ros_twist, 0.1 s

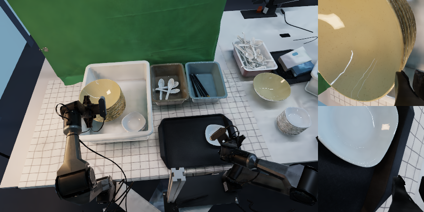R 161 -339 98, 46 -46 -76, 30 -72 62, 27. L 321 334 223, 48 -3 -88, -88 -4 -48, 16. Camera -159 42 990, 54 -3 -84, -7 -100 -2

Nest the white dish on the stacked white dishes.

right_twist: {linear: {x: -0.005, y: 0.168, z: -0.030}, angular: {x: 0.00, y: 0.01, z: 1.01}}
right_gripper: {position: 0.027}
left_twist: {linear: {x: -0.103, y: 0.185, z: 0.023}, angular: {x: 0.02, y: 0.01, z: 0.65}}
left_gripper: {position: 0.016}
